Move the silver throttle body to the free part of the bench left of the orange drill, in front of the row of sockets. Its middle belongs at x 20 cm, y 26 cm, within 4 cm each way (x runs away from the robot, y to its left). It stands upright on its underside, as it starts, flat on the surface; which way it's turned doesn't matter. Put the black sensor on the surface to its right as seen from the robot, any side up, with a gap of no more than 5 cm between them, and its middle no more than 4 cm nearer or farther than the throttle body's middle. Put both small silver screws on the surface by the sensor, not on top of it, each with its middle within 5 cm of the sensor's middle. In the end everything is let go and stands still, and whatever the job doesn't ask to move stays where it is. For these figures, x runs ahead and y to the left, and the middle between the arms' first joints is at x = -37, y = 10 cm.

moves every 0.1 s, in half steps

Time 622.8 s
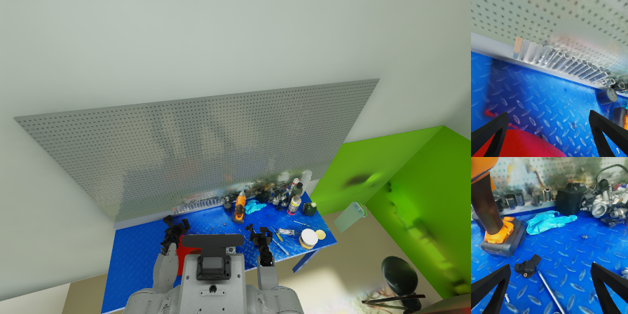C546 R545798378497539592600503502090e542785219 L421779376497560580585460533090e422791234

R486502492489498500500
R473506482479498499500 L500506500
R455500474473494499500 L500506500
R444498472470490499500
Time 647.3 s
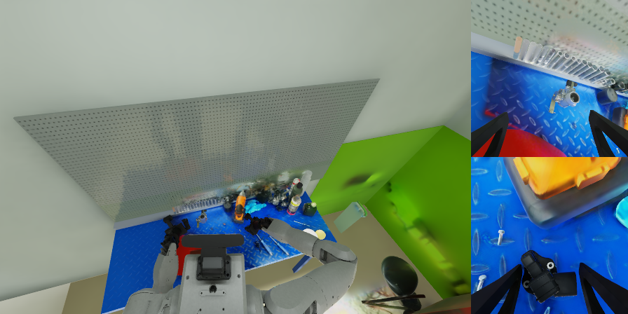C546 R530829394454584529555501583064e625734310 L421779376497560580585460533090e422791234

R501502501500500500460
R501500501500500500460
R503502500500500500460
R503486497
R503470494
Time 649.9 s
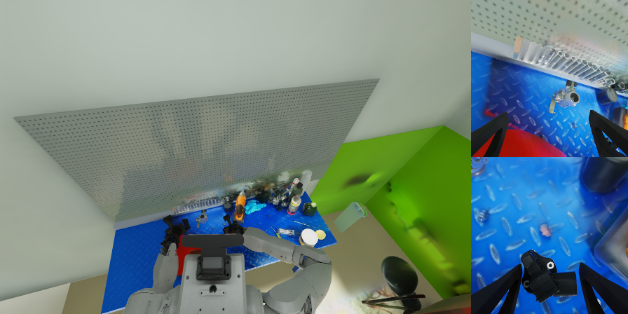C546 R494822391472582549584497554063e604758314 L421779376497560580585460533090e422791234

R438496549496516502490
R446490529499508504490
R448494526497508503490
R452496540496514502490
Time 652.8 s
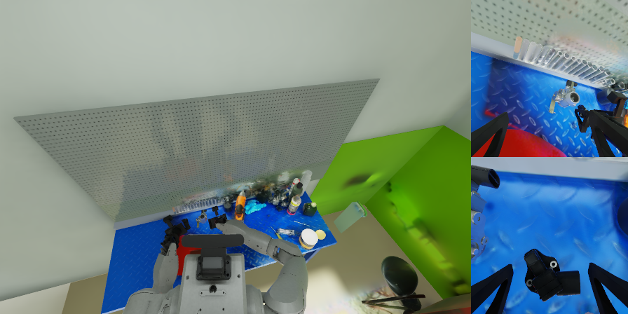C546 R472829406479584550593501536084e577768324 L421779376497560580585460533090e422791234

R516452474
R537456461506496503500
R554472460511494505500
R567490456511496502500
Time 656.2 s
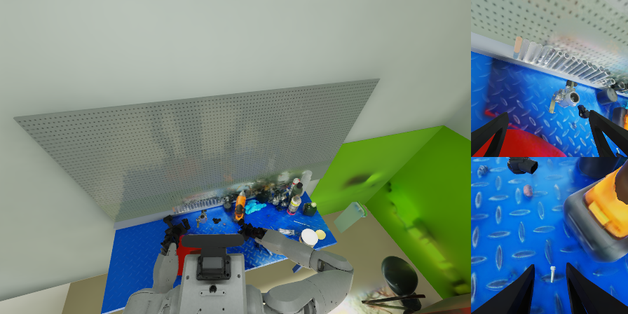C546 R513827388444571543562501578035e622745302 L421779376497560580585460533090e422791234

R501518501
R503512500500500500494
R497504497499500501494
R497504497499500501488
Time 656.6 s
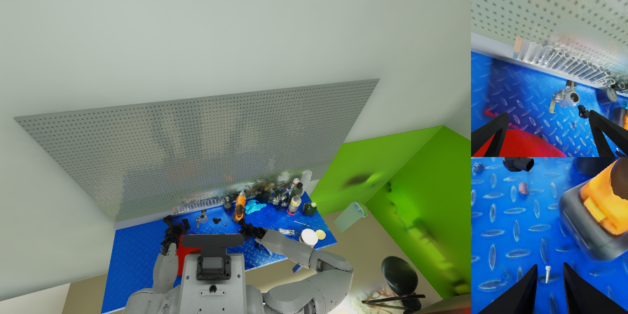C546 R514828389444571543562501578027e622745302 L421779376497560580585460533090e422791234

R500504497500500500488
R500504497499500499488
R500504497499500499490
R501504499500500500492
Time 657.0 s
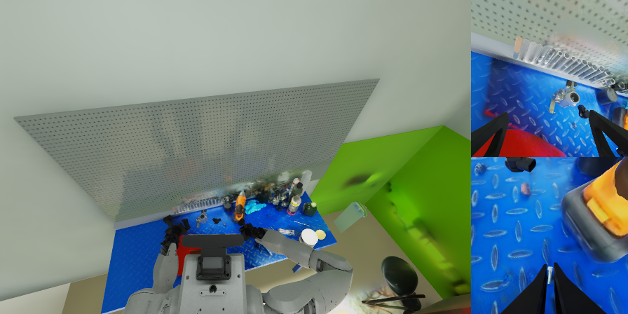C546 R513828388444571543562501579007e622745302 L421779376497560580585460533090e422791234

R501502501500500500495
R503504500
hold
hold
R504486493500500500504
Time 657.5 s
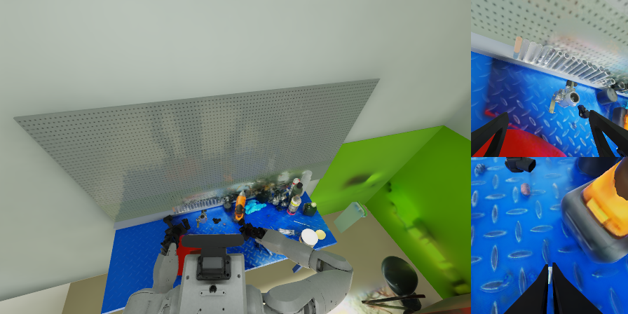C546 R513828388444570543562501579005e622745302 L421779376497560580585460533090e422791234

R508470486
R515458476
R519452468
R515468481
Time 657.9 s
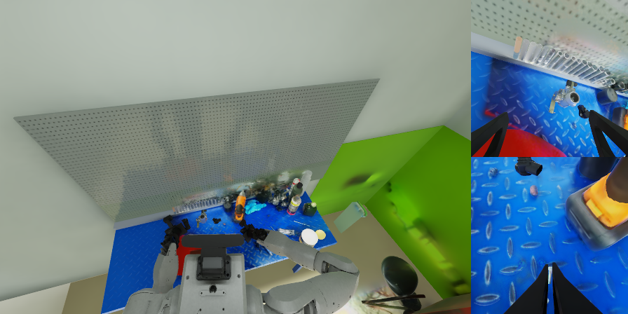C546 R516822384444571543562501579005e626742299 L421779376497560580585460533090e422791234

R507486493
hold
R497496500
R497496500
R497496500
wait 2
R474500498501512499500
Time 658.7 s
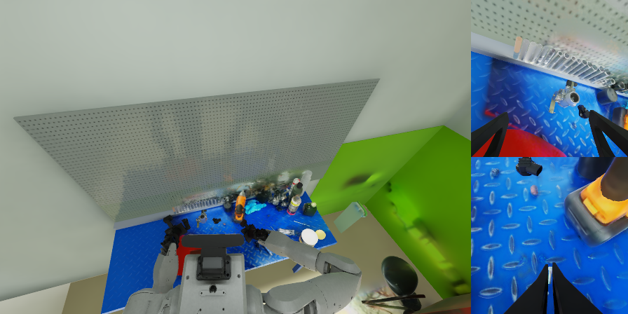C546 R517822384446571545564500577005e626741299 L421779376497560580585460533090e422791234

R452502496501522499500
R419498490499524501500
R406496491497524503500
R425496498499520504500
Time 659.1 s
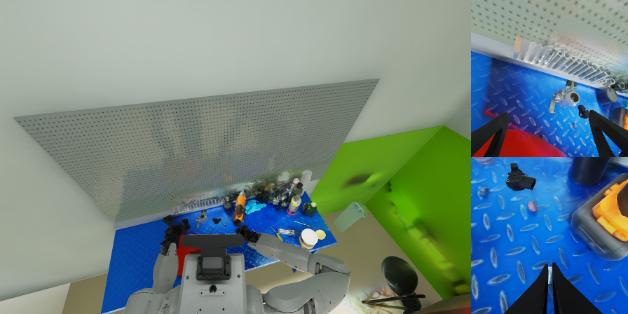C546 R505821385456571554577499564005e618751301 L421779376497560580585460533090e422791234

R430488511499520504500
R434486520499526501500
R436486522500522503500e432564505
R424492516499520504500e421570502
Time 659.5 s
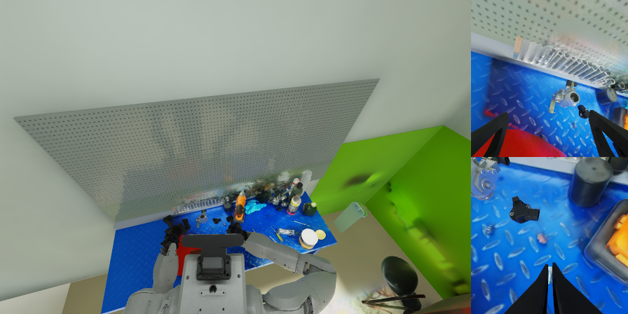C546 R494817390465570562587500550005e607761304 L421779376497560580585460533090e422791234

R430506516496526502500
R438510513496522502500
R428510512499520504500
R437516515500522503500e405562484
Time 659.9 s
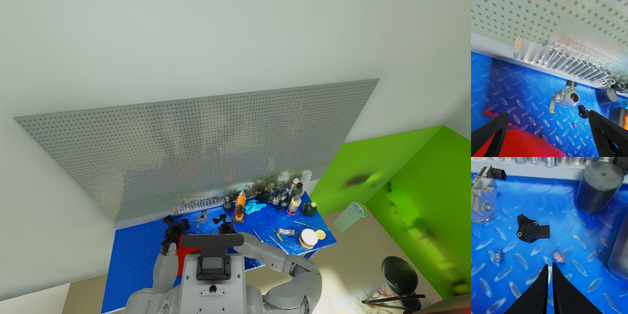C546 R484819394476571566594500534005e592772304 L421779376497560580585460533090e422791234

R451520511500518503500e416556476
R452528499499506501500
R462532497
R476524511
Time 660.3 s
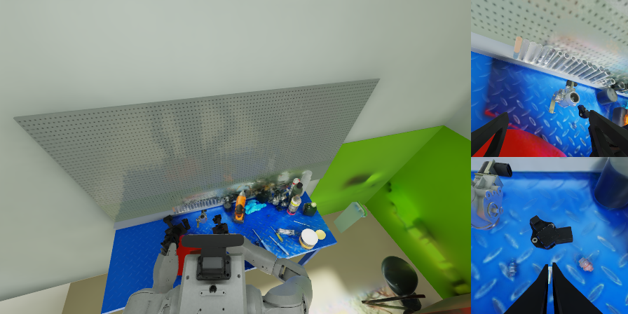C546 R476825394479572566596501529005e580780302 L421779376497560580585460533090e422791234

R482510516e464520486
R486500515e468522478
R486510500
R487526485
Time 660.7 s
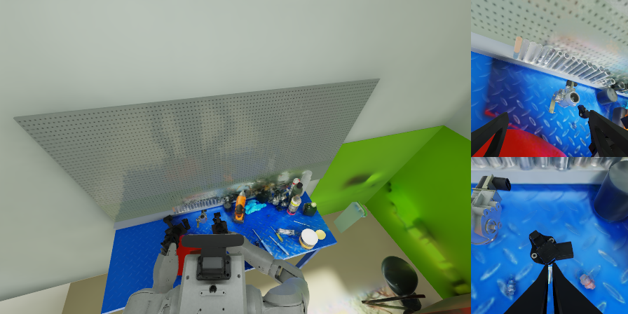C546 R474824398479571568596501529005e575782300 L421779376497560580585460533090e422791234

R496526493
R497516500e481514477
R499516501e478518474
R494516492
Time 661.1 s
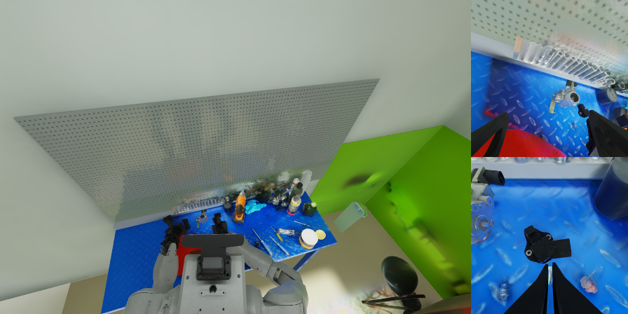C546 R475827399480570568596500528005e573784297 L421779376497560580585460533090e422791234

R490516488497498500514
R496506496499500501511
R499502499500500500507
hold
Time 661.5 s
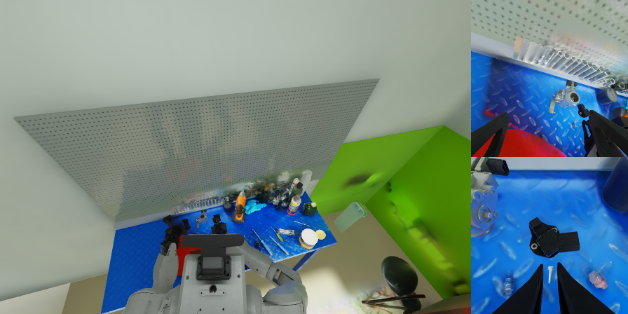C546 R474829397479571567596501529016e573784296 L421779376497560580585460533090e422791234

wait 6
R510472493
R518442484
R540444478499496501500e534498464
R564468478497494500500e551494457
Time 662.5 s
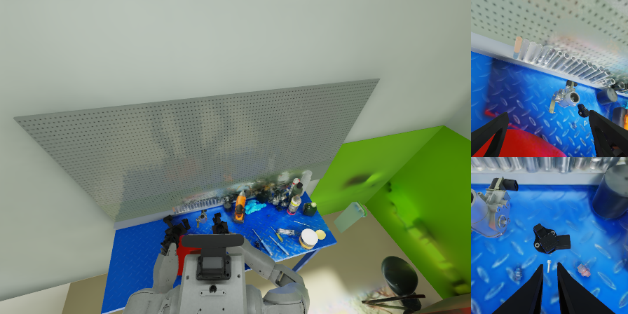C546 R477818395477571567595503530016e576784293 L421779376497560580585460533090e422791234

R580492471496494496500
R554506471494494495500
R550502473497492497518
R554500469497486500518
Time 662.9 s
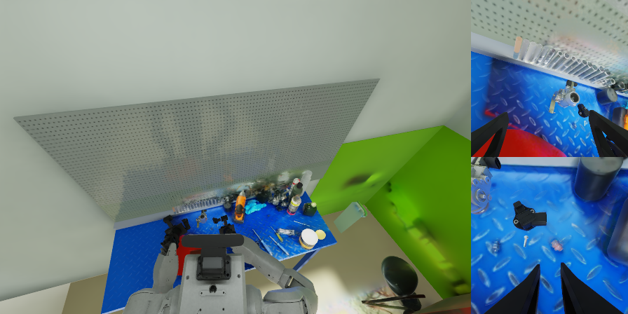C546 R487819389474573563593502536028e587781288 L421779376497560580585460533090e422791234

R572500464497484497510
R566506480498492496500
R560510477498490496507
R556504470499484499507
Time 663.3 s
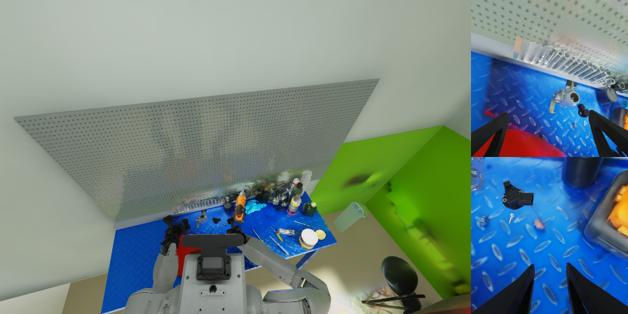C546 R498820384469574559590503544037e601773285 L421779376497560580585460533090e422791234

R573502467500480497505
R565506481500488494500
R565502487500488494500
R555496483500484500500
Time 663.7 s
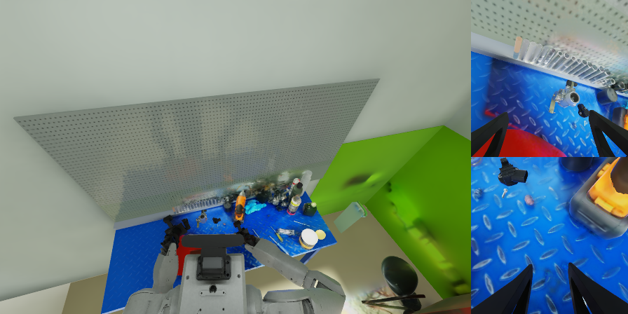C546 R508821379462575554584503554040e613763283 L421779376497560580585460533090e422791234

R557494483501484499500
R561498491501488496500
R544496494501490496500
R532500498500492497500
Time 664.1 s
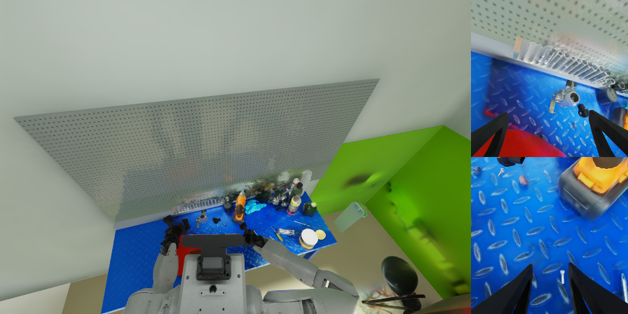C546 R518821376459576550579502561040e622754282 L421779376497560580585460533090e422791234

R524502498501494499500
R521504501501494499500
R520506499
R521504504501496499500
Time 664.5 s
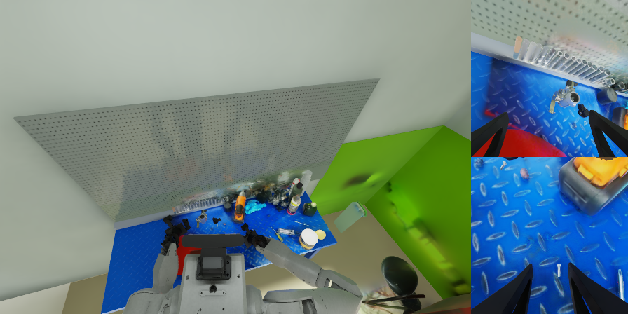C546 R520822375457576549577502564040e624751281 L421779376497560580585460533090e422791234

R517502502501494499500
R518504501
R516502504
R509500503
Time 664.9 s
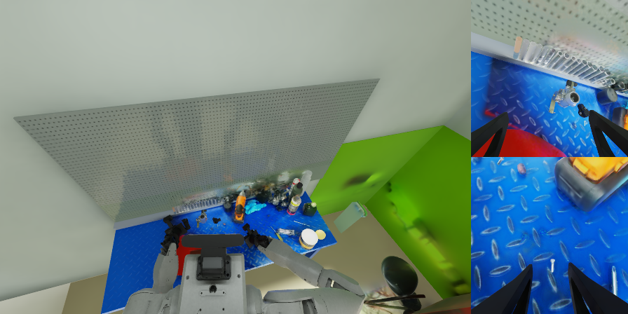C546 R523823376456576548575502566040e626750281 L421779376497560580585460533090e422791234

R504500501
hold
hold
hold
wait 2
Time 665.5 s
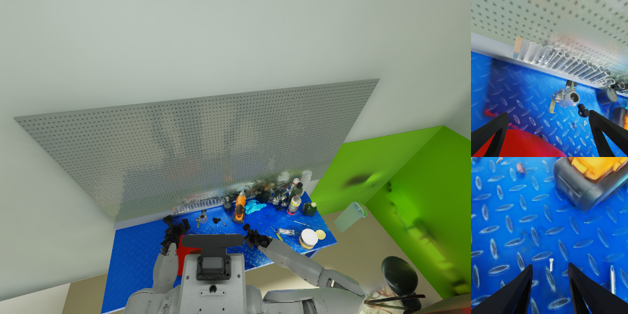C546 R523823376457576548575501566040e626750282 L421779376497560580585460533090e422791234

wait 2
R497516506500498500495
R493530510500498500495
R496532510
R490522505
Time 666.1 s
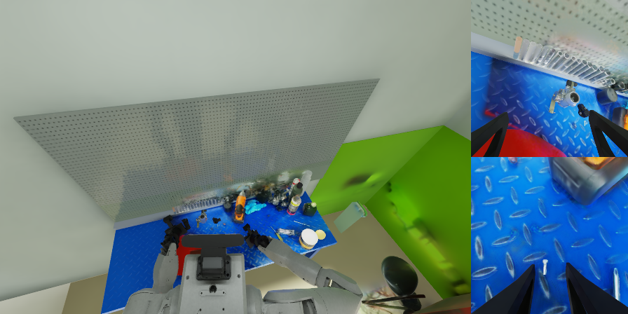C546 R524828377457577548575501566034e624751282 L421779376497560580585460533090e422791234

R492514500
R492512500
R496508502500500503494
R497508500499502501494
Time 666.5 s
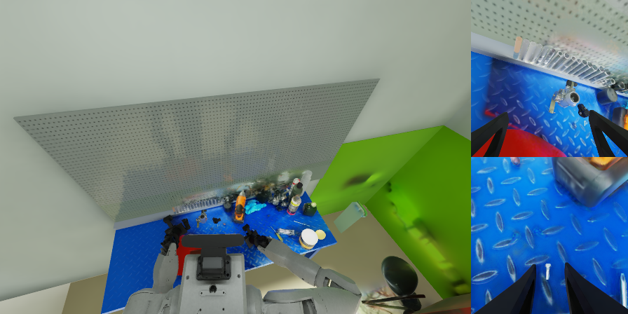C546 R523828377455575548574502567030e624752282 L421779376497560580585460533090e422791234

R500508497499502499488
R500506500499502499488
R500506500499500499488
R503506500500502497490
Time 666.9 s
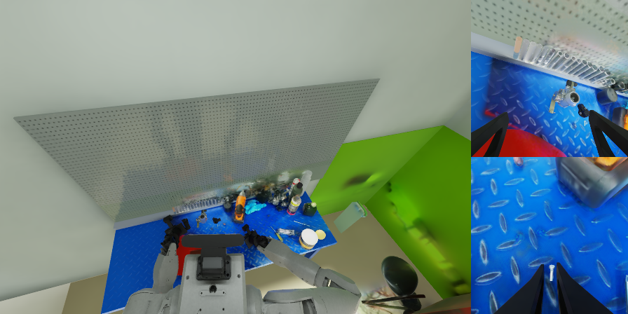C546 R522828377454575547574503567011e623752282 L421779376497560580585460533090e422791234

R504506501500502497492
R507506501500502497495
R506504503
R506506503
R506504503
R503488506501500499504
R500474508
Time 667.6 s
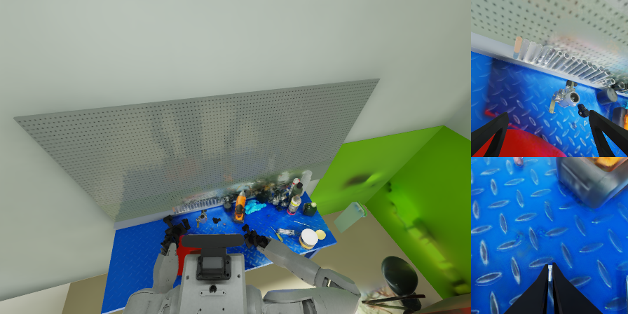C546 R522828377456576548574502567005e623752283 L421779376497560580585460533090e422791234

R490462510
R482450516
R479460511
R486480503
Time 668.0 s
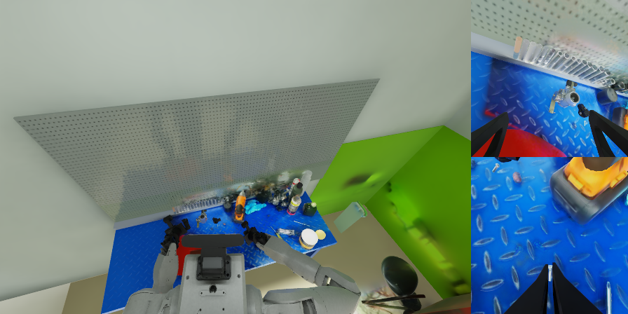C546 R521822381457576549575500566005e623752284 L421779376497560580585460533090e422791234

R490492496
R491496495
R494498495
R496498496
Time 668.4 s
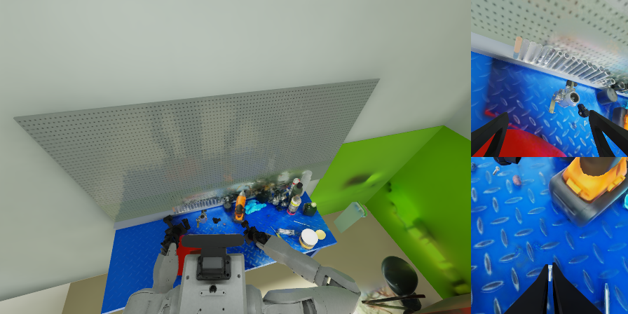C546 R521821381456576549575500566005e623752285 L421779376497560580585460533090e422791234

R497498497
hold
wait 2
R469502504500506500500
R439504509501512499500
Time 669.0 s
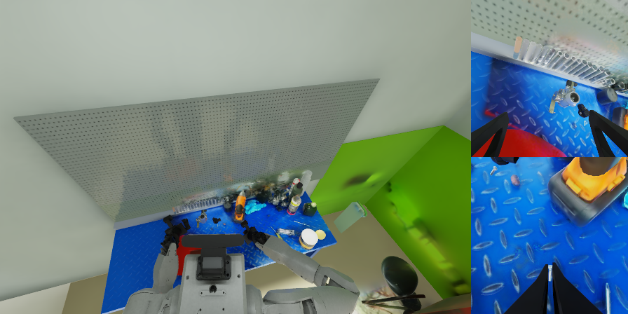C546 R519822381459576551577498564005e622754285 L421779376497560580585460533090e422791234

R441502505501506501500
R437502506500506506500
R444502519501512499500
R430502528501514499500
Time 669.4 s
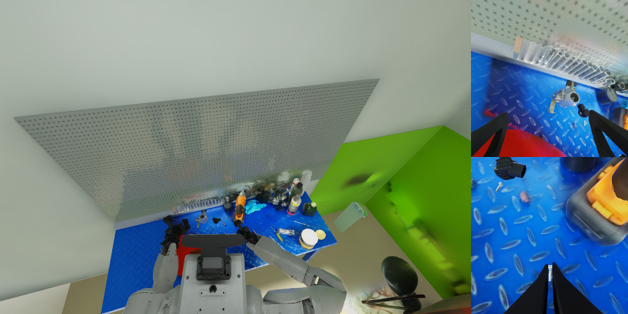C546 R508823383463576554581498558005e612764287 L421779376497560580585460533090e422791234

R435498516502506504500
R440496520499506504500
R449498534500512500500
R436494544501514501500
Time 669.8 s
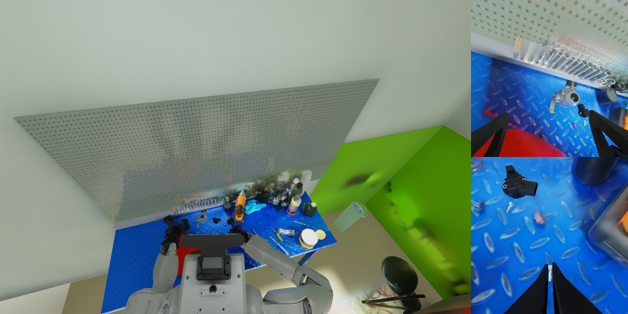C546 R497824387467576556585499553005e601772290 L421779376497560580585460533090e422791234

R443490529502508504500e452522534
R447490530499508501500e454516540
R456490547500510500500
R451488555501512501500
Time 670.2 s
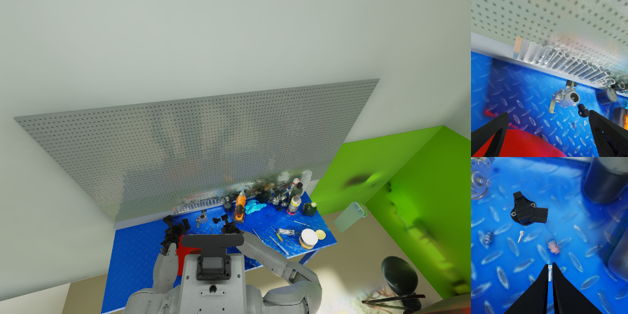C546 R487823393470576557588500547005e590777296 L421779376497560580585460533090e422791234

R454488534500508503500
R464504521
R475516518e483496530
R485524522e491492533
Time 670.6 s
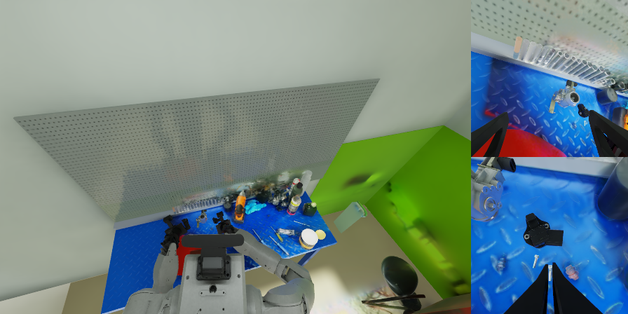C546 R479824396469576557589502546005e583779300 L421779376497560580585460533090e422791234

R489514523
R498498526
R496502516
R496510507
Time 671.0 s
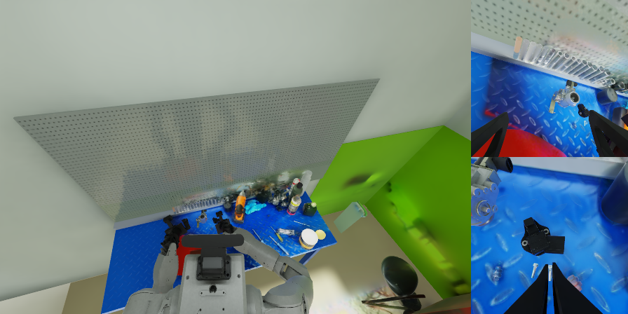C546 R478826399470576557589502545005e582778303 L421779376497560580585460533090e422791234

R499514507e502494513
R500516506e503492514
R502510507
R507506513
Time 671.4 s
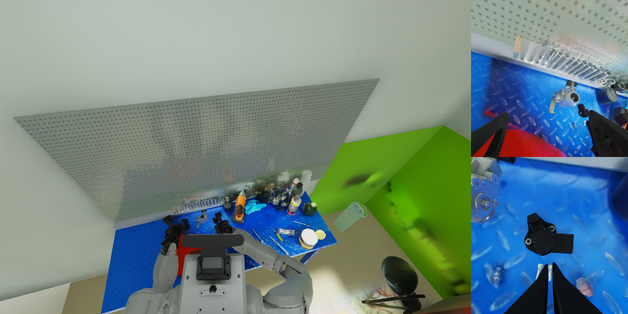C546 R476829398469576557589502546005e581778304 L421779376497560580585460533090e422791234

R507504510501502499514
R506504505500502500511
R504502504500500500507
R503502503
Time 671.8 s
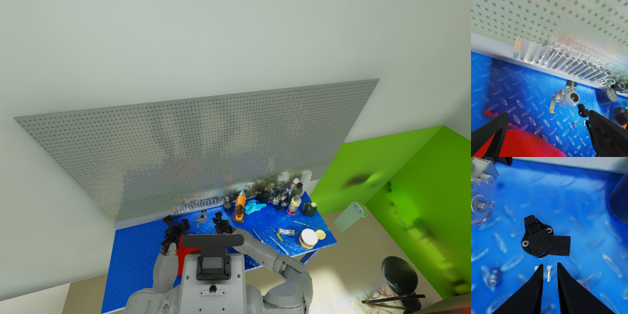C546 R477829399469576557589502545016e581778305 L421779376497560580585460533090e422791234

R504500504
R506502505
R504502504
R504502504
R504502504
R504502501
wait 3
R510482490
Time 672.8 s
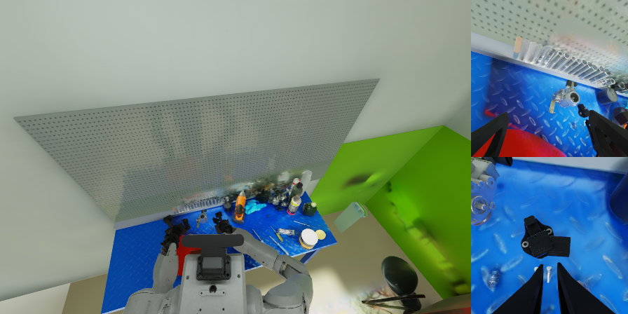C546 R477829399469576557589502545016e582777304 L421779376497560580585460533090e422791234

R518462481
R520434467
R513418454
R506424450500498503540
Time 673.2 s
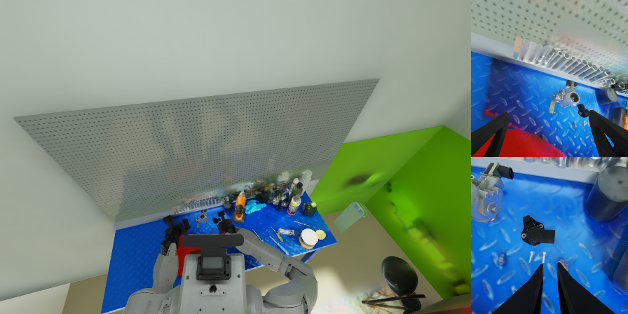C546 R482816395471576559590500544022e588776302 L421779376497560580585460533090e422791234

R501436455500498503540
R496464472499498501540
R494488486499498501540
R494498495499498501529
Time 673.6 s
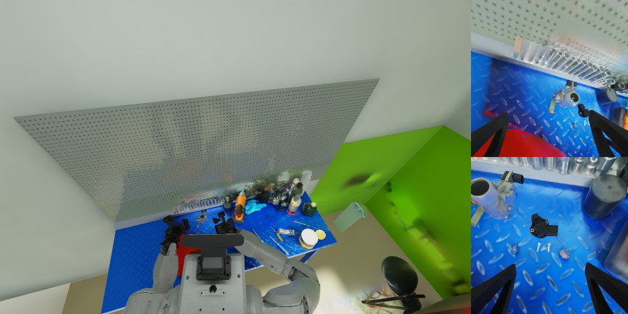C546 R483810391471576558590501544083e590775300 L421779376497560580585460533090e422791234

R494496495499498501513
R494496495
R494496497
R494498497
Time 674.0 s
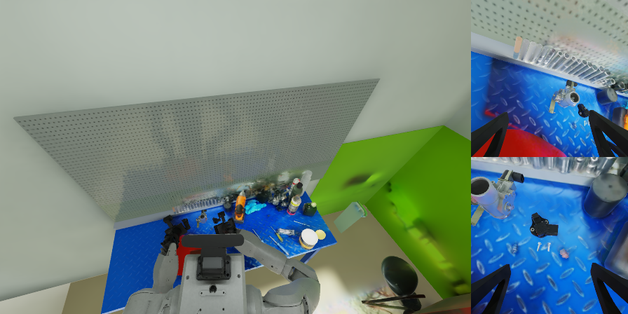C546 R483810390470576558589501545089e590775300 L421779376497560580585460533090e422791234

R497498497
R497498497
hold
hold
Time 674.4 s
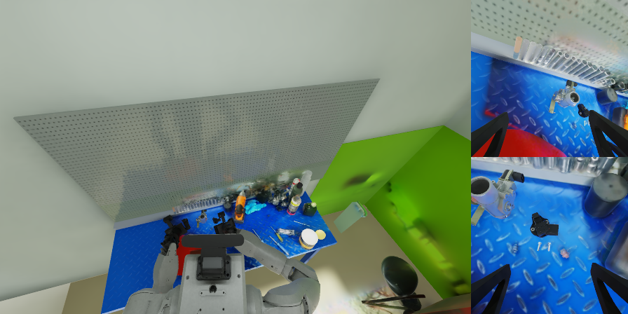C546 R483810390470576558589501545089e590775300 L421779376497560580585460533090e422791234

hold
hold
hold
hold
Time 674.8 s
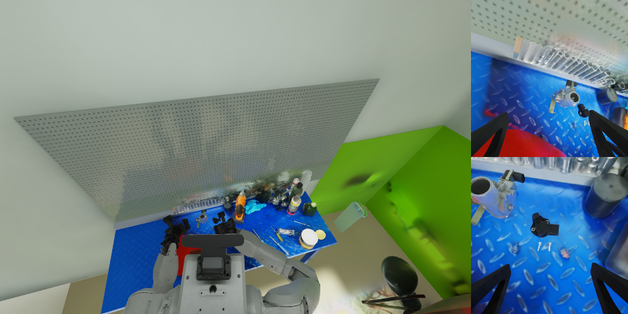C546 R483810390470576558589501545089e590775300 L421779376497560580585460533090e422791234

hold
hold
hold
